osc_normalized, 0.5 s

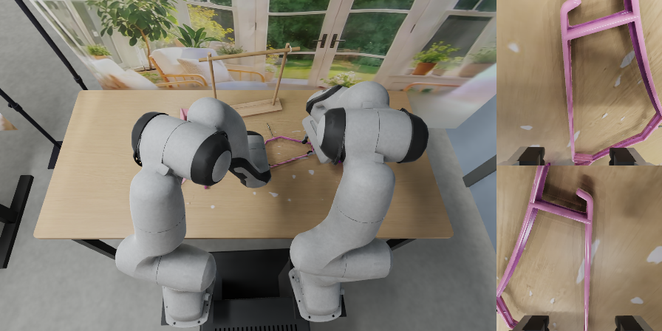R 477 -246 86, -8 53 -84, -95 -30 -10, 42. L 423 -71 87, 28 -63 -73, 95 30 10, 41. Camera -143 22 1154, 45 -2 -89, -4 -100 0

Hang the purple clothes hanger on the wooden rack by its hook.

[-0.005, 0.006, -0.198, -0.003, 0.001, 0.011, -0.07, -0.011, 0.005, -0.203, 0.000, 0.000, 0.000, -0.08]
